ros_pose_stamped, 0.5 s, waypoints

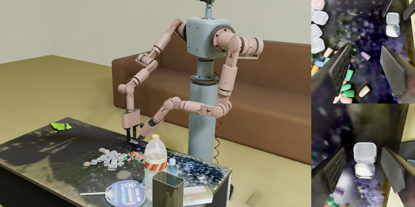R 465 -105 27, 2 11 -99, -83 -55 -8, 49. L 447 35 83, 38 -46 -80, -77 -64 0, 40. Camera 939 1679 943, -32 -88 -34, -94 34 0
right_pose: {position: {x: 0.4649, y: -0.1048, z: 0.0272}, orientation: {x: -0.880, y: 0.472, z: 0.018, w: 0.053}}
right_gripper: {position: 0.0489}
left_pose: {position: {x: 0.4468, y: 0.0353, z: 0.0829}, orientation: {x: 0.859, y: -0.404, z: 0.284, w: 0.132}}
left_gripper: {position: 0.0404}

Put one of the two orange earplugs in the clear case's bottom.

right_pose: {position: {x: 0.4631, y: -0.1312, z: 0.0804}, orientation: {x: -0.889, y: 0.452, z: 0.013, w: 0.068}}
right_gripper: {position: 0.0498}
left_pose: {position: {x: 0.4767, y: 0.0477, z: 0.0860}, orientation: {x: 0.876, y: -0.399, z: 0.249, w: 0.109}}
left_gripper: {position: 0.0397}
